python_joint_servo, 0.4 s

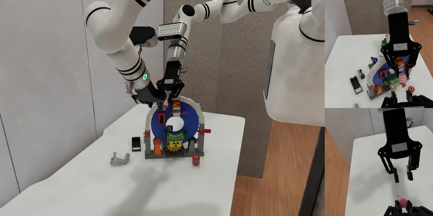R joints 74 79 37 71 -55 50 -45, 354 66 250, -4 68 -74, 98 -11 -16, 16. L joints -88 -62 43 -62 -39 -70 -229, 370 127 257, -2 -70 -71, -100 1 1, 25. Camera 117 763 515, 32 -88 -37, -94 -34 0
right.servo_j([1.290, 1.377, 0.640, 1.248, -0.968, 0.869, -0.792])
right.gripper.move(0.016)
left.servo_j([-1.538, -1.076, 0.742, -1.082, -0.689, -1.221, -3.996])
left.gripper.move(0.025)

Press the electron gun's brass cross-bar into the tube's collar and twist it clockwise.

right.servo_j([1.456, 1.352, 0.560, 1.204, -0.910, 0.978, -0.437])
right.gripper.move(0.000)
left.gripper.move(0.024)
